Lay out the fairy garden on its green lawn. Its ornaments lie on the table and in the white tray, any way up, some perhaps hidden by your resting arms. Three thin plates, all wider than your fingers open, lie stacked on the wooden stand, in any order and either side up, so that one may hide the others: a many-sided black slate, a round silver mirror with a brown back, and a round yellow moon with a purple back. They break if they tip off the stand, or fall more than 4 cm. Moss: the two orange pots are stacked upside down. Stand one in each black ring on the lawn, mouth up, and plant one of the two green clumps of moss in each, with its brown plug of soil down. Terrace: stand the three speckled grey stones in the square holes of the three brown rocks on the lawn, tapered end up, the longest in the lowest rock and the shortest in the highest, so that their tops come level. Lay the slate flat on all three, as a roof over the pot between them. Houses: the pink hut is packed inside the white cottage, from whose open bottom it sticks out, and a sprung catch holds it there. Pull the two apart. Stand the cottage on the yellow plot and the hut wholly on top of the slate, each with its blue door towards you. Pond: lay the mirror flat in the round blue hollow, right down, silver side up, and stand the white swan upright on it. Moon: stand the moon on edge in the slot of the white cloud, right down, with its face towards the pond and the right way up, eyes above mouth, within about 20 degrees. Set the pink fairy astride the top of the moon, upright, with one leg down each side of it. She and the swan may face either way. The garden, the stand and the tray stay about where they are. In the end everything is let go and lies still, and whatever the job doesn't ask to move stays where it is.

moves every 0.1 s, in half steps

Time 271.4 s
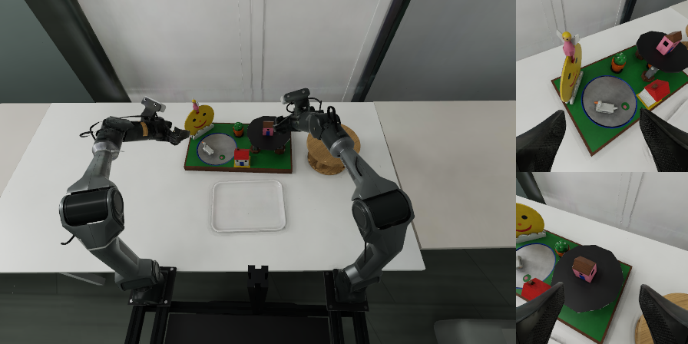C559 R524669403471567569592500539079 L434676397551564557581486443080

L497492494
L500492496
L498494496
hold
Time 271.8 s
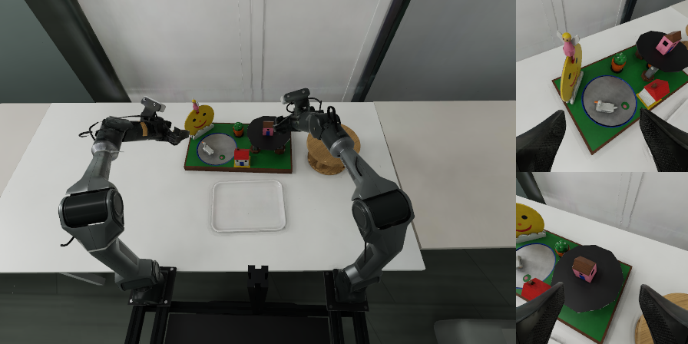C559 R524669403471567569592500539079 L434675396551564557581487443080

hold
hold
hold
hold
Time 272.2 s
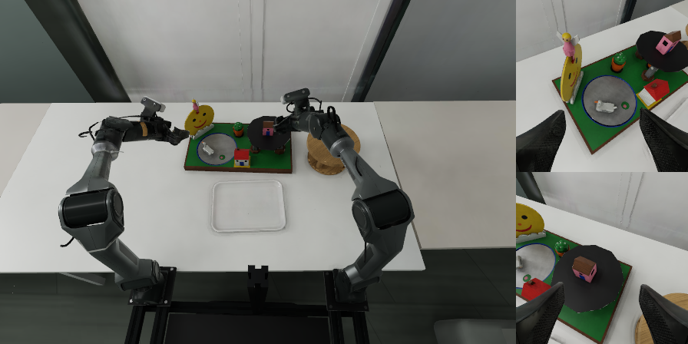C559 R524669403471567569592500539079 L434675396551564557581487443080

hold
hold
hold
hold
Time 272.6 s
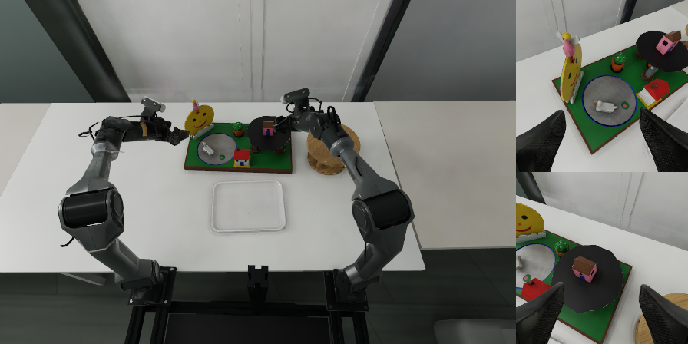C559 R524669403471567569592500539079 L434675396551564557581487443080

hold
hold
hold
hold
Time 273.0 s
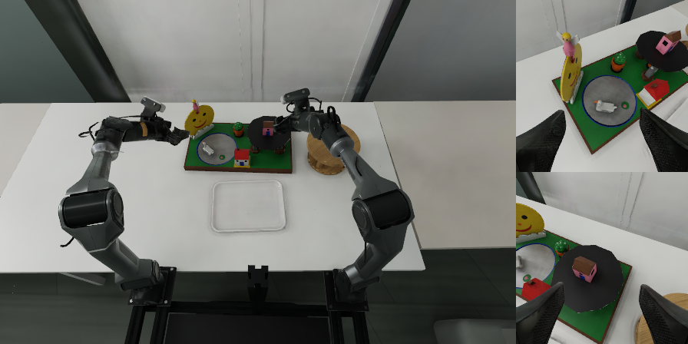C559 R524669403471567569592500539079 L434675396551564557581487443080

done
